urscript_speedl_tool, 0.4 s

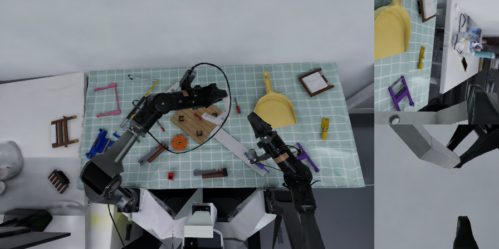R 160 701 239, -57 -18 80, -27 -88 -38, 39. L 68 712 324, 85 45 28, 44 -89 8, 15. Camera 1062, -6 95 30, 100 6 0

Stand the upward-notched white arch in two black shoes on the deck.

speedl(in_tool([0.044, -0.022, 0.029, 0.02, 0.37, -0.61]), a=5) # right
rq_move(157) # right
speedl(in_tool([0.001, 0.004, 0.001, -0.01, 0.00, 0.01]), a=5) # left
rq_move(255) # left
